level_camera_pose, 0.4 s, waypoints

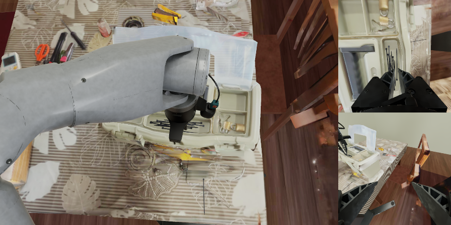R 408 592 86, -29 56 78, 93 -3 37, 78. L -20 673 202, -2 100 -7, -17 -7 -98, 7. Camera 859, -6 94 33, 100 6 0
R602648271471556578593497537078 L495668301498600493483493402007

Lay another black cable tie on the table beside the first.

L496672299498599488483488402006
